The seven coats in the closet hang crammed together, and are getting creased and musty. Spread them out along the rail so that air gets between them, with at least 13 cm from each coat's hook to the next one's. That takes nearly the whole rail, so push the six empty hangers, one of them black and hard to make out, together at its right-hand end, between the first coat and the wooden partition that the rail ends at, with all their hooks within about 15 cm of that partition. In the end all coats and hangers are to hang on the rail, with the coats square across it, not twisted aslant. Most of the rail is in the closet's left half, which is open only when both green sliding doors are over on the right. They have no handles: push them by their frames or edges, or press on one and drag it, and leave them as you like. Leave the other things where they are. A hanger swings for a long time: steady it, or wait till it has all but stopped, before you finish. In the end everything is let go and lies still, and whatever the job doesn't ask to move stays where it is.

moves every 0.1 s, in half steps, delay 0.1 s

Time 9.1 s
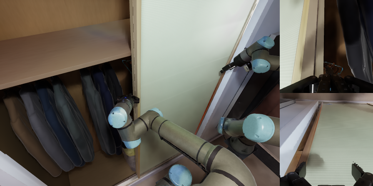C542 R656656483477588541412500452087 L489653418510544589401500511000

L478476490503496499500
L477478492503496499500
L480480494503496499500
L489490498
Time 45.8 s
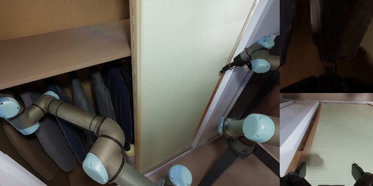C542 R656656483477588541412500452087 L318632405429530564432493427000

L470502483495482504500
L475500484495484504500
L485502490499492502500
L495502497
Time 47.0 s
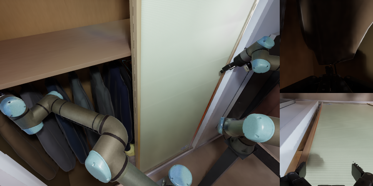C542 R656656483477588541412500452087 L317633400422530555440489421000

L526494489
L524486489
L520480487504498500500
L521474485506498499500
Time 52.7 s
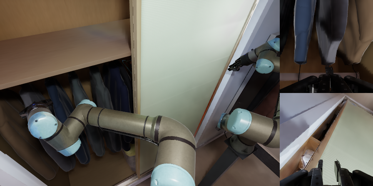C542 R665652486475582551443530423025 L382626376439541567426499433000

R506498502505492496500 L532506495
R506498502505492496500 L532506495497504498500
R505498503504492498500 L532506495497504498500
R506498502504494498488 L533508497495504497500
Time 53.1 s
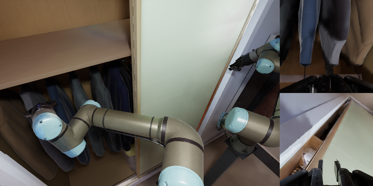C542 R666652486474581552448534421025 L388627375441543568424499435000

R506498502502494497488 L532508499495502497500
R506496502505492496489 L533508500496502495500
R503498502505492496500 L533508500496502495500
R506498502505492496500 L533508500495504497500
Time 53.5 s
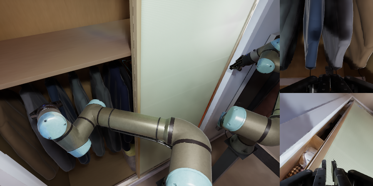C542 R667651487473581553453537420012 L394628375443546568423499436000

R506498502502492497500 L532508502495504497500
R506496502504492498500 L531510501
R505496503505492496500 L531510501497502498500
R506498502505492496487 L531508501495502497500
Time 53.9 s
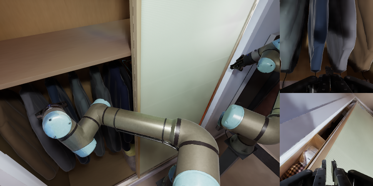C542 R668651487472580553458540419012 L400629375445549568422499438000

R506498502505492496487 L532508502495502497500
R506496502505494496488 L532508502495502497500
R505496503505494496500 L533510500495502497500
R505498503505494496500 L533508500495502497500
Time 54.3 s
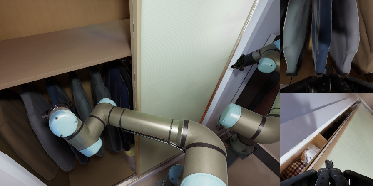C542 R669650487472579555463544418000 L405630375447552567421498439000

R505498503505492496500 L533510500496502495500
R505498503505492496500 L532510502495504497500
R503498502503492495500 L531510501495504497500
R505496503505494496500 L531510503495502497500
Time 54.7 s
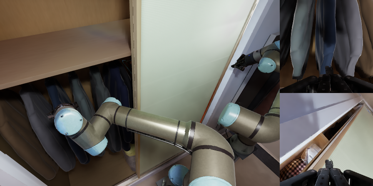C542 R670650488471578556468547418000 L411632375449555566420498440000

R505496503505494496500 L531510503496502495500
R505496503505494496500 L533510505495502497500
R503498502505494496500 L531510503495502497500
R503496502505494496500 L531510503495502497500
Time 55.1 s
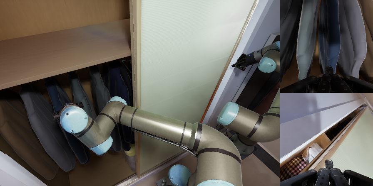C542 R671649488471577557472550418000 L417633375451558565419498441000

R505496503505492496500 L531510503495502497500
R505496503505492496500 L531510503495502497500
R505496503506494494500 L533510505495502497500
R505496503506494494500 L531510503494502494500
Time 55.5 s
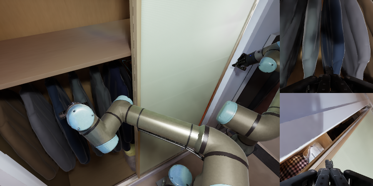C542 R672649489471576558478554419000 L423635376453561564418498442000

R503498502506494494500 L533510505493502496500
R505498503505492496500 L531510503495502497500
R503498502505494496500 L531510503495502497500
R505496503505494496500 L531512503496502495500
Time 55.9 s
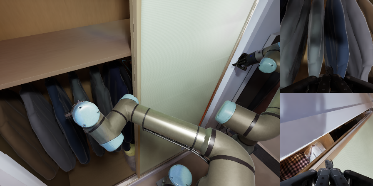C542 R673648490471575560483557420000 L429636377455564562418498443000

R504496505505494496500 L533510505495502497500
R504496505505492496500 L533510505495502497500
R503496502505492496500 L531510503495502497500
R505496503505494496500 L531510503495502497500
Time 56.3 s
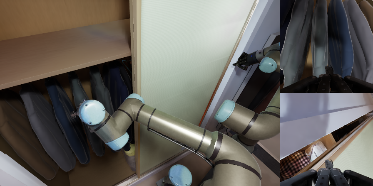C542 R673648490470574561488560421000 L435638378458567561417498445000

R505496503506494494500 L531510503495502497500
R505496503506494494500 L531510503493502496500
R505496503506494494500 L531512503494500494500
R505496503505494496500 L531510503495500497500
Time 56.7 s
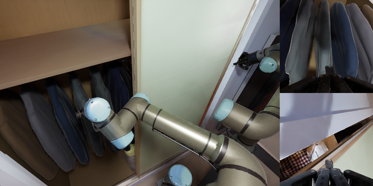C542 R674647491470573562493563423000 L440639378460570559416498446000

R503498502505492496500 L533510505495502497500
R505498503505492496500 L531510503495502497500
R505496503503494495500 L531512503496502495500
R505496503503494495500 L531512503495502497500
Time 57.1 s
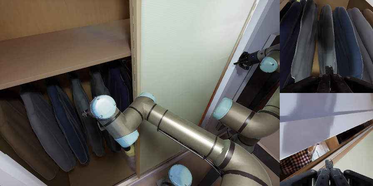C542 R675646491469571563498566425000 L446641379462572558416498447000

R505496503505494496500 L533510505495502497500
R502496504506492494500 L533510505493502496500
R505496503505494496500 L531510503496502495500
R503496502505494496500 L531510503495502497500
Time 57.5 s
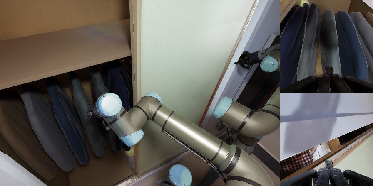C542 R676646492469571564504568427000 L452642380464575556415498448000

R505496503505494496500 L531510503495502497500
R504496505506492494500 L533510505493502496500
R505496503506492494500 L531510503493502496500
R505496503505494496500 L531510503495502497500
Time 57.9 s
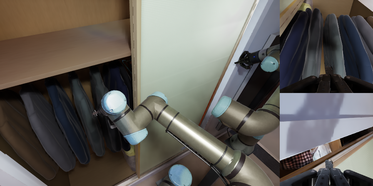C542 R676645492468569564509570429000 L458644380467577554414498449000

R505496503505494496500 L531512503495502497500
R503496502505494496500 L531512503495502497500
R505496503505494496500 L531510503495502497500
R505496503505494496500 L531510503495502497500
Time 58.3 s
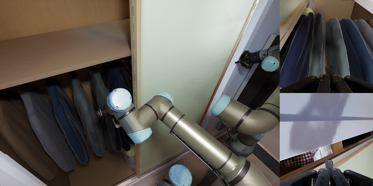C542 R677645493467568565514572432000 L464645381469580552413498450000

R505494503506492494500 L532510502496502495500
R505496503506492494500 L533510505493500496500
R505496503505494496500 L531510503495500497500
R503498502 L519508503
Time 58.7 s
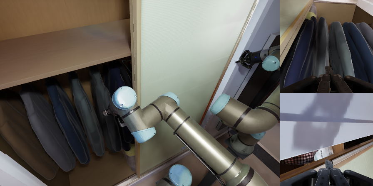C542 R678644493467567566519574435000 L470647381471582549413499451000

R503498502503496499500 L517508499497502498500
R502498504504496498500 L518508502
R503496502505496496500 L524506504495502497500
R503498502502496497500 L519504503
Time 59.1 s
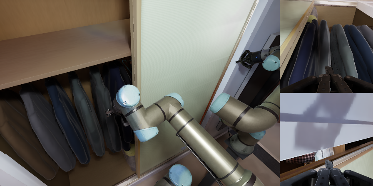C542 R678643494466566567522575437000 L473648382472583548412499452000

R502498501502496497500 L518506502497502498500
R503498502 L516504501
R502498501504496498500 L516506501497500498500
L513506501
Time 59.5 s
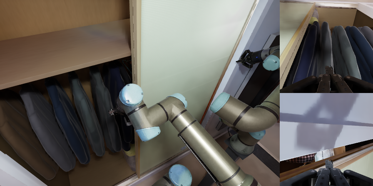C542 R679643494466566567524575439000 L477649382473584547412499453000

R502498501 L512506503497500498500
R502498501501498498500 L511502502
L511504502
L509502501499500497500
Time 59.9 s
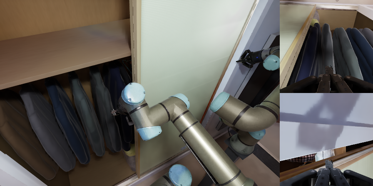C542 R679643494465565567526576440000 L479649382474585546412499453000

R502498501501498498500 L507504500
L507504500
L506502502498502499500
L506504502
